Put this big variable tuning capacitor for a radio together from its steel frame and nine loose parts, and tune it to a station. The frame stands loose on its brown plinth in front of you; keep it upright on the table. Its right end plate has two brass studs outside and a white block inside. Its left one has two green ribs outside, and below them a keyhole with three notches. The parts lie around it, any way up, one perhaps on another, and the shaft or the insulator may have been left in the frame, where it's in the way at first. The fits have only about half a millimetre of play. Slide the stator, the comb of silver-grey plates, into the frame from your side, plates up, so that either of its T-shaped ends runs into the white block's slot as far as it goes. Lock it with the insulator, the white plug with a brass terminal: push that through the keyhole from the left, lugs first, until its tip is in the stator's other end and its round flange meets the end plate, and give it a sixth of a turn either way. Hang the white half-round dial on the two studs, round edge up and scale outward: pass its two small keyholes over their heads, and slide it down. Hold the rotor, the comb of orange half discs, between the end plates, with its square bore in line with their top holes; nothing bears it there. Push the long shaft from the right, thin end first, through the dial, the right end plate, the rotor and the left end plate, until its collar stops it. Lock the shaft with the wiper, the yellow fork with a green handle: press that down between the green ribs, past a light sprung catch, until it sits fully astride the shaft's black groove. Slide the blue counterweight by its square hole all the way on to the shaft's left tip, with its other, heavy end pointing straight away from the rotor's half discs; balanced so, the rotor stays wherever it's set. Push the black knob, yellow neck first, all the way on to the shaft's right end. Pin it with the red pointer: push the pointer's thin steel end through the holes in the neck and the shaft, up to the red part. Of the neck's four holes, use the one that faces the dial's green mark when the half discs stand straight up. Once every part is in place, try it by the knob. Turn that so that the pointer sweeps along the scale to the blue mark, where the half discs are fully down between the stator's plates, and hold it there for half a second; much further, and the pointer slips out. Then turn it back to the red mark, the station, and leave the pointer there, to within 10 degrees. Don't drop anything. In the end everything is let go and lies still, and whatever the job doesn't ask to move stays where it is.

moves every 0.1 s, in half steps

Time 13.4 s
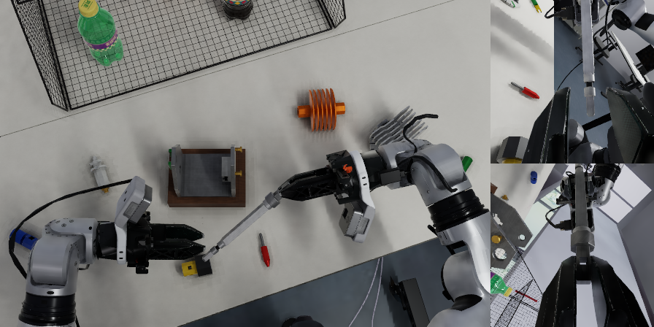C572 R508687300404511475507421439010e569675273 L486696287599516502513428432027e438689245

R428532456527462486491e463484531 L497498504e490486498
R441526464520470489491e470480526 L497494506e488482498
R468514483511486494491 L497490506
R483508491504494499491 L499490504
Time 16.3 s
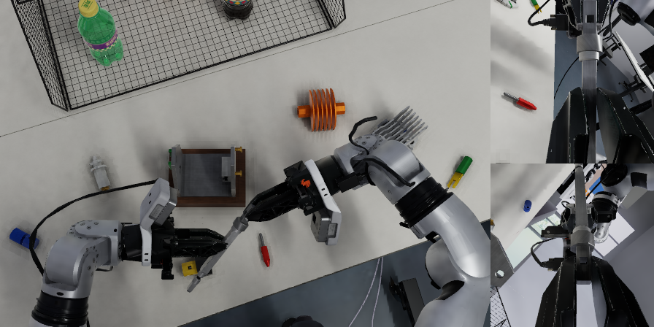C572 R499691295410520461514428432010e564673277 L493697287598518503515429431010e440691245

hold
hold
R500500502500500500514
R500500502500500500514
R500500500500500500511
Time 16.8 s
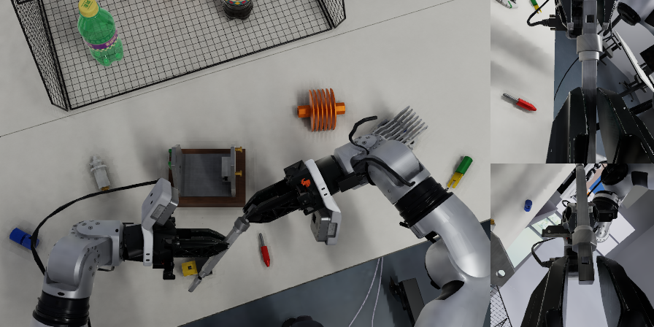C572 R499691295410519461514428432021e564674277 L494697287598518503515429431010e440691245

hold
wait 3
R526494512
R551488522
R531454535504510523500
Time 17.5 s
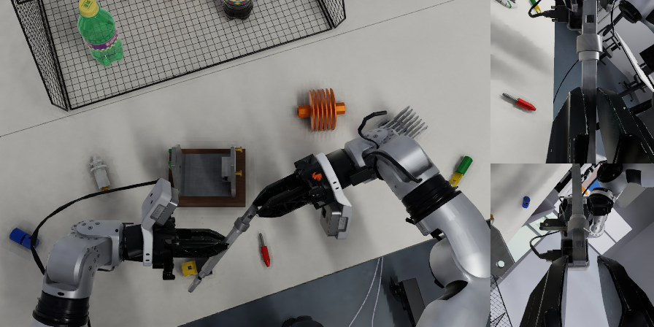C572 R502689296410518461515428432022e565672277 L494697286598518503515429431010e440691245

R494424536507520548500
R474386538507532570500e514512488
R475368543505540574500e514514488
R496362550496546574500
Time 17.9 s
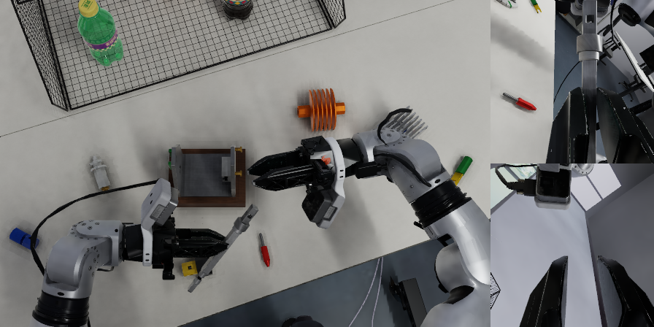C572 R500674303403490477524438426022e567673275 L494697287598518503515429431010e440691245

R513366557490548573500
R538370565485550570500 L493474505511506510491
R558376568479550568500 L488448510521510520491
R582394572470550564500 L518432527541520535491
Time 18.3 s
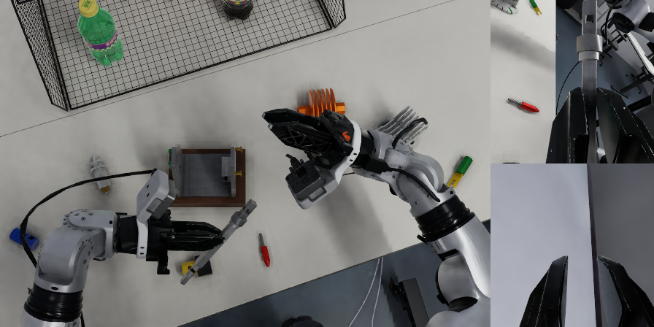C572 R507651316416448513525440424022e570679271 L493691288597525501517437424010e440685250

R596410572466548563500 L553434539552526545491
R610434570460546562500 L585468550557528552491
R621450568456544560500 L598508556556526555491
R630476563450538559500 L604558561556522555491
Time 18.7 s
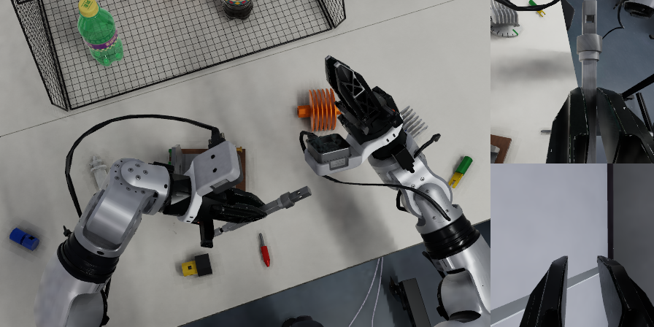C572 R523641327443431545527433431022e571684267 L506683294588548495513467407010e447674263

R633492557447534556500 L599582566558520554491
R632520547443528556500 L592608561555520547491
R628534536443522556500 L582616560554518543491
R618558525440516557500 L567622551549516538491
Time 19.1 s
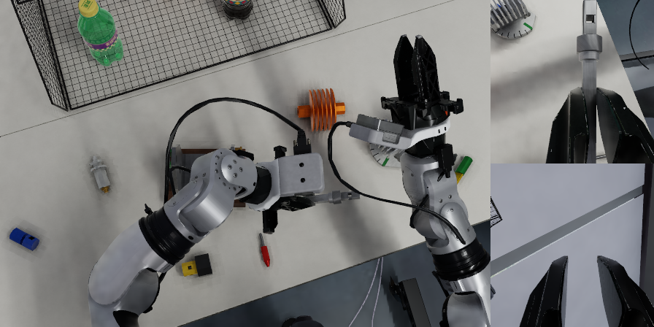C572 R549646337481442579543422453022e574689260 L526703303569573503502502400010e464674271

R611570518438512557500 L558620546545516534491
R591584500439502555500 L537600536536512526491
R579592490439496555500 L522584528527510521491
R555596474443488556500 L509556522520506513491
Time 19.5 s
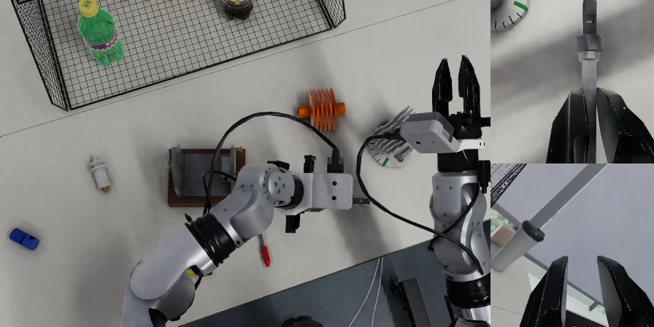C572 R564660338497469595565427478022e576692254 L532719308559580511495517402010e474679271

R540598466442484558500 L508542515517506509491
R514594450445476556500 L504532511513504506491
R496588439447468556500 L507528507510502504491
R474576423451460555500 L505516507506502501491
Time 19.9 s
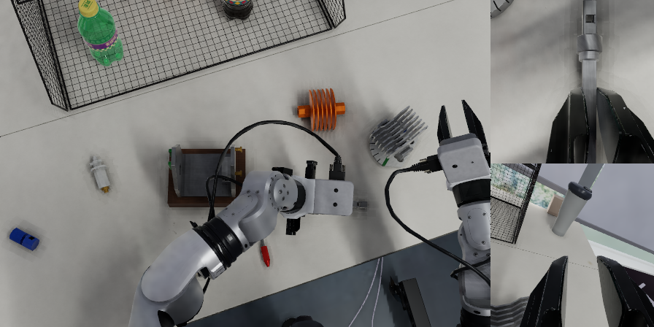C572 R568679328488505599589457514022e577696243 L532727309556582514493522403010e477681269

R463566413455456554500 L505506507506502501491
R454548410462454549500 L505498505506502501491
R454534410467456543500 L506496503506502501491
R461518425477462533500 L506496503506502501491
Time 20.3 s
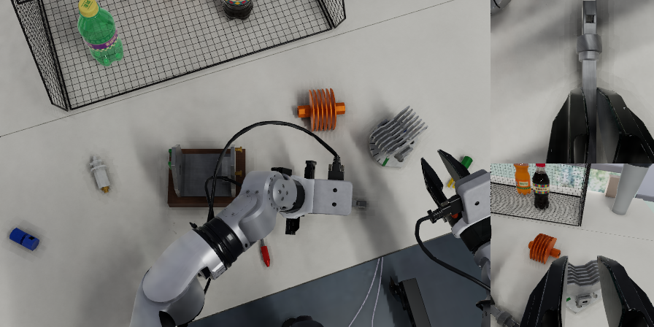C572 R562687314460519590590490543022e577696233 L532728309556582514493522403010e477682269

R473512439482470523500 L506496503
R486508463490482513500 L504498503
R495508481493492505500 L502498502
R499510492 L502498500
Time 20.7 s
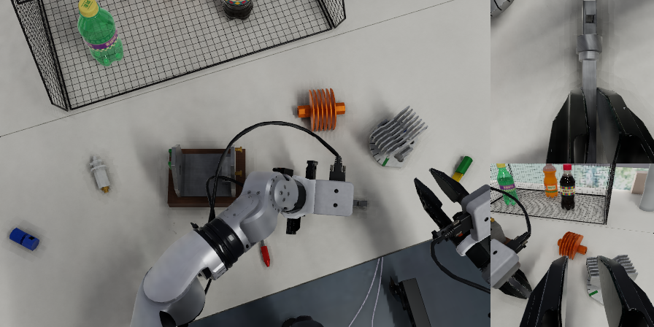C572 R559687308449518584585500552022e577695230 L532728310556582516492524403010e477682269

R501512494
R501512496
R501512496
R501508496
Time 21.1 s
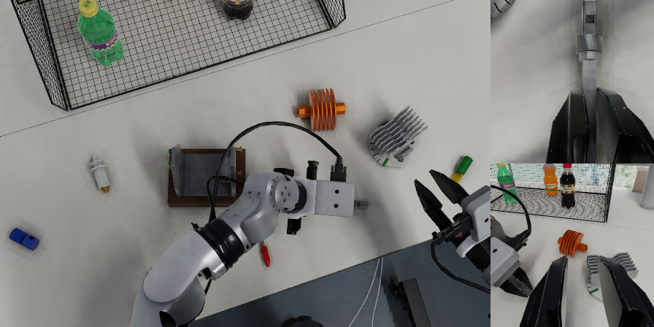C572 R559687308449519584586500552022e578695229 L533728309556581516492524403010e477682269

R500506498
R498504500
hold
hold
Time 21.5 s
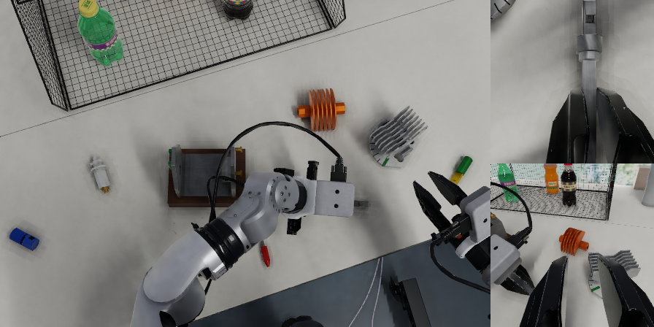C572 R559688307449520583585501552022e578695229 L533728309556581516491524403010e477682269

hold
hold
L500500500500500500516
L500500500500500500516
L500500500500500500512
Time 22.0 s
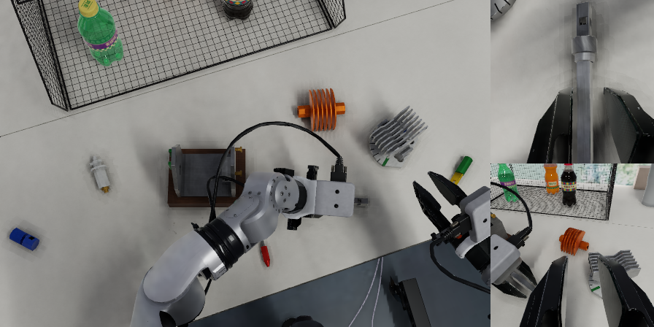C572 R559688307449520583585501552022e578695229 L533728309556581516491524403024e477682269

hold
hold
hold
hold
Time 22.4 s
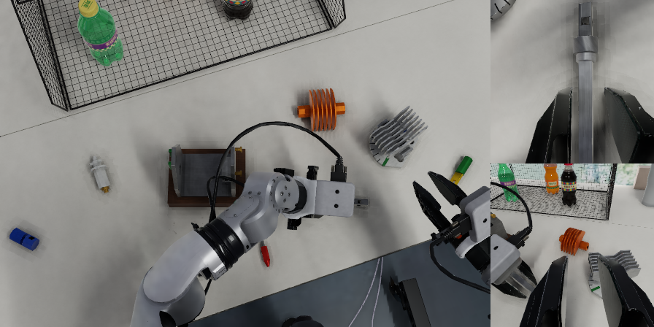C572 R559688307449520583585501552022e578695229 L533728309556581516491524403024e477682269

L494492499
L490484498
R476494512500490498500 L483470495498498498500
R451486527503480496500 L481458491499496496500
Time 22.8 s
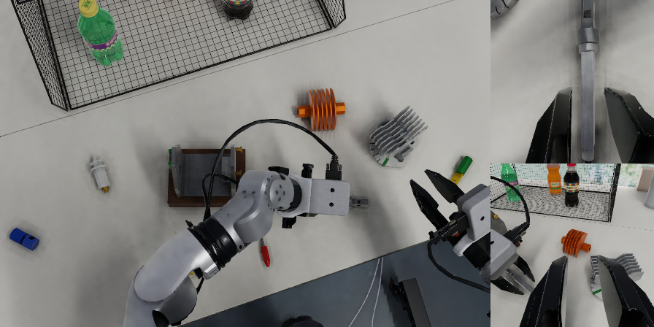C572 R558688308447520583584500554022e578695230 L530726310555582517492525404024e475681270

R415476539502464490500 L469432491500488488500
R394474542500454486500 L461412488501484482500
R375480535498444475500 L446394485503476470500
R368490526495440469500 L427386488503470466500
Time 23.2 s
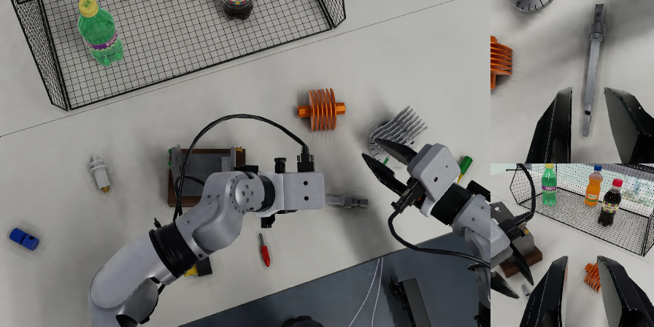C572 R537679316426524563562487577022e580688249 L520711309560575525507527404024e460679268

R379508511496440459510 L409386490506464460500
R392524505498442451510 L400390492509462459500
R415542497499446443515 L388408494509460455500
R432550495502448438510 L379420497511458455500
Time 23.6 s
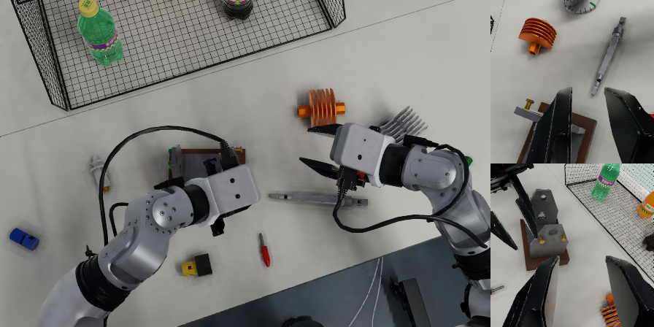C572 R517681316418547534523473593038e577676266 L500696308567560543536524410024e444682257

R460562494503452432515 L366442499511456453500
R478568499507456430510 L362454502515456456500
R502568502509460429514 L360476502515460458500
R519570507510464425510 L355484505518460460500
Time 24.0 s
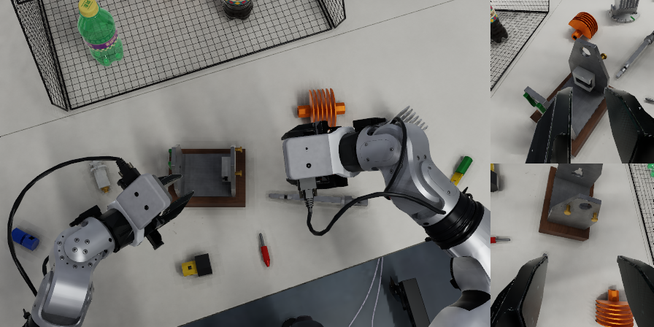C572 R514691314438577516484467593055e570668274 L476694307566541563564514424024e436689239

R542566517512470423515 L351500507516462464500
R557562523515472421510 L351510505516464466500
R574554532515476419509 L362516504513470472500
R585548536517480420505 L370522500509474479500
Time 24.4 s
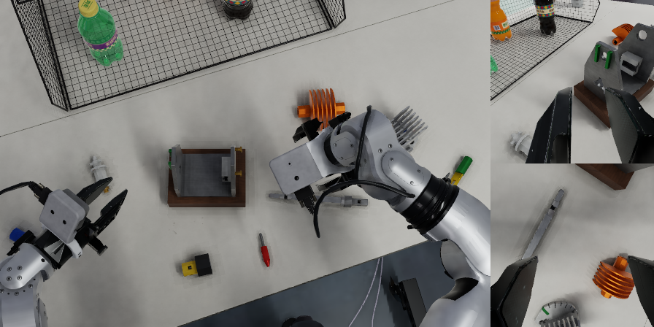C572 R524703317477596514454476585070e566664278 L453697308558524578579504439024e436693229

R601536542517486420500 L395516498504482486500
R610528546517490418500e482468509 L416512495502486490500
R608514546518494424500e482468509 L450506494501492494500
R607510541517498430500 L475500494
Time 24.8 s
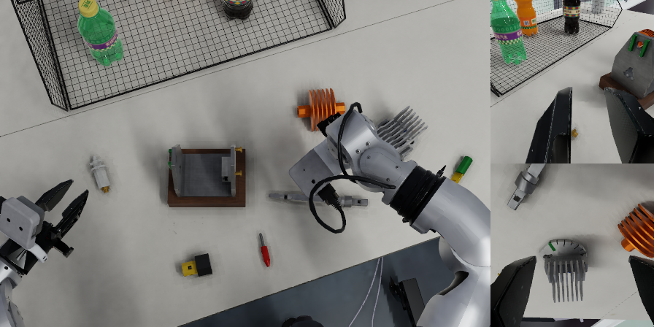C572 R542708323521595522440495580071e563660279 L440699308553519582584500446024e436693229

R588510532512502449500 L491500494
R564502530512502465500 L495500495
R529494523509500483500 L495500495
R509490518507500493500e493488503 L495500495
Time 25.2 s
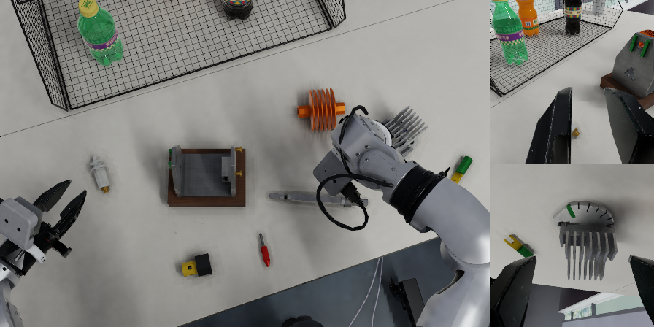C572 R553711326539588525441504580071e563660279 L440698308553519582584500446024e436693229

R498490514506500499500 L494500497
R496490510 L496500497
R494490509
R492486511
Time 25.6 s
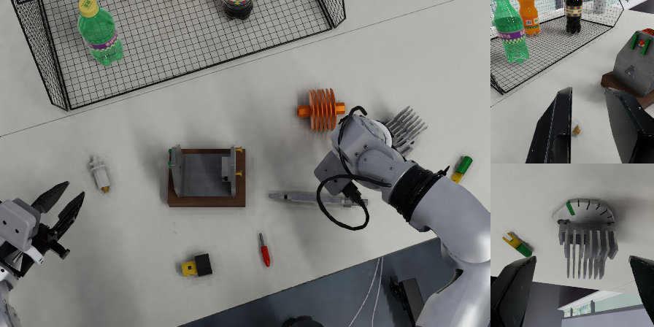C572 R553711327540588526440504580071e562660280 L439699307553520583584500446024e436693229

R494488509
R497492506
R497496504
R498496502
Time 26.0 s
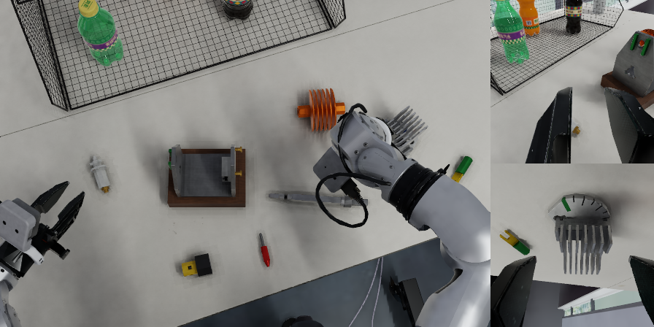C572 R553710328540587527441502580071e562659280 L439699307553519583584500446024e436693229

hold
hold
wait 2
R505520507
R510536512502500500500
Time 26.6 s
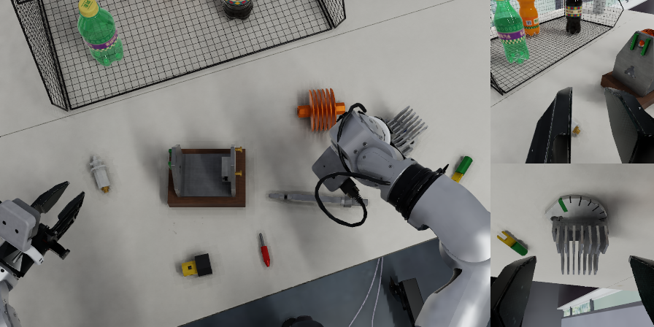C572 R552710328539588528440501580071e562659280 L439699307553520583584500446024e436693229

R516544515504502499500
R518536511
R517526511
R519522509
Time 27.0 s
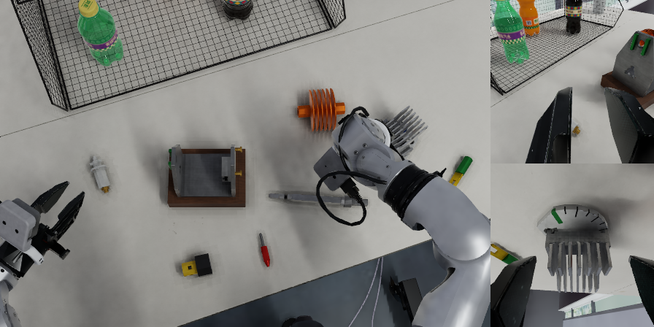C572 R554716330539588529441499581071e561663280 L439699307553520583584500446024e436693229

R515522506
R515520506
R513518506
R515518504
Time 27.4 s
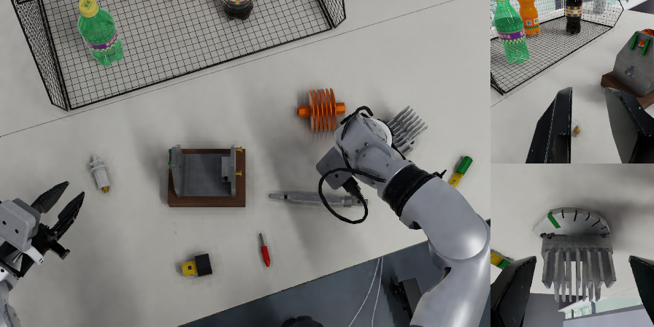C572 R555719331539588529441499581071e560664281 L439699307553520583584500446024e436693229

R515520504
R514514502
R510510500499498496460
R508506499499498496460
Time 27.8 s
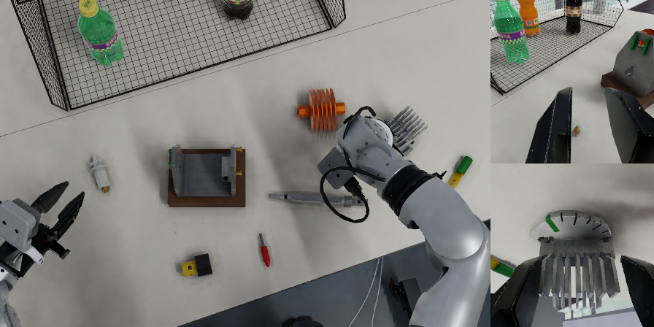C572 R556721332538588529441499581052e560665281 L439699307553520583584500446024e436693229

R509504497499500496460
R508504499500500498460
R508504499500500498460
R508504499500500498460
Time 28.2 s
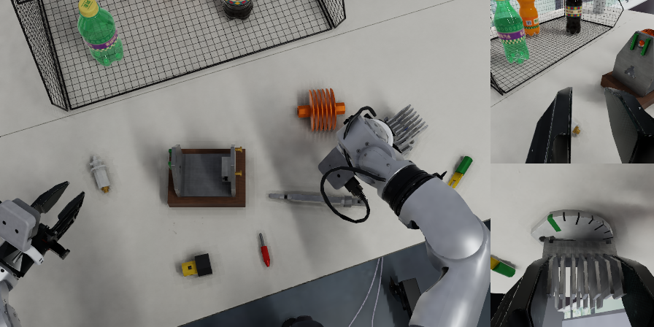C572 R556721332539587530441499581046e560665281 L439699307553520583584500446024e436693229

R507504497
R507504497
R505504497
R503504496
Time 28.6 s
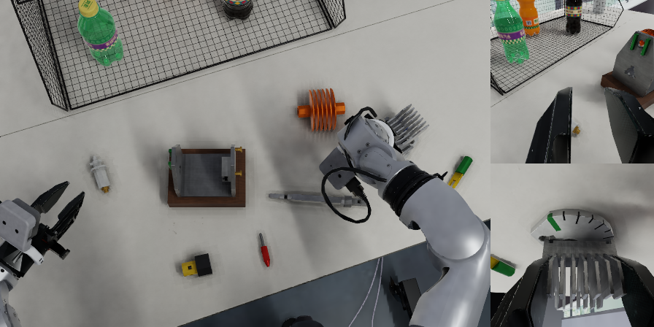C572 R557721332539587530441499580046e560665281 L439699307553519583584500446024e436693229

R503502496
R503502496
R502504498
R500502498
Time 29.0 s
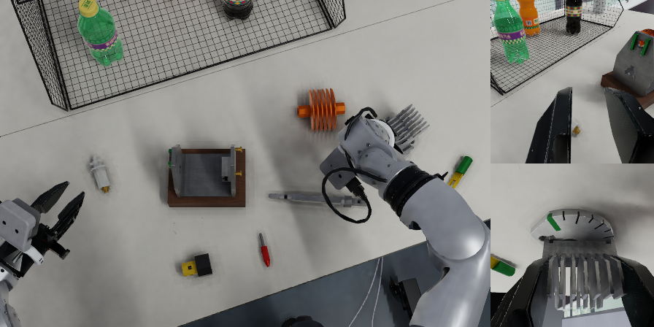C572 R557721332539587530441499581046e560665281 L439699307553519583584500446024e436693229

hold
hold
hold
R498490498
R498478498
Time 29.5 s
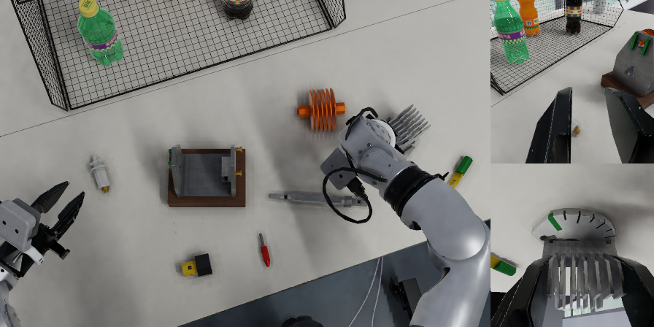C572 R557721332540587529441500581046e561665280 L439699307553519583584500446024e436693229

R493450495498492500490
R482420497502486502490
R456394485504470503490
R430386467503460505490
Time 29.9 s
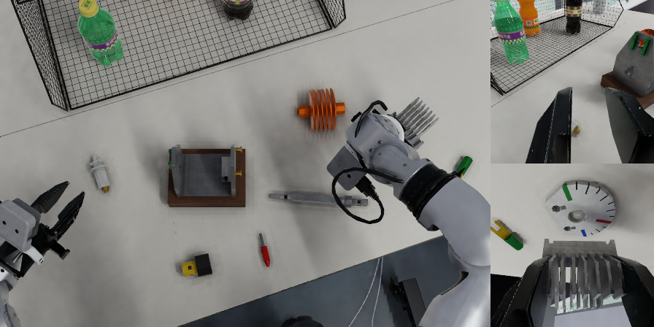C572 R556708329538587532434501575046e564658278 L439699307553519583584500446024e436693229

R403392446501448504490
R389404436502444502490
R376422428502440502490e492444489
R372432423502440502490e479444495
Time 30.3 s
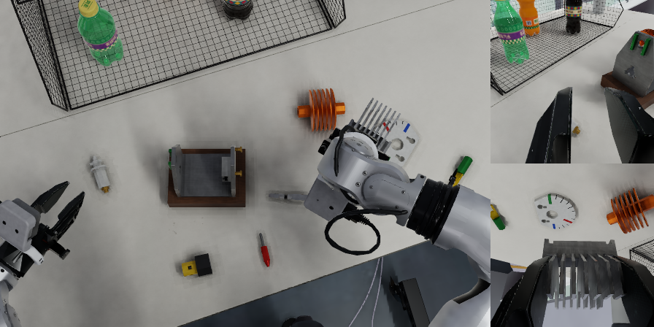C572 R538693319525587543413500549046e566649276 L439699307553519583584500446024e436693229

R373456417500440502490
R374476415496440501490
R367488418500438502490
R364492424501438504490
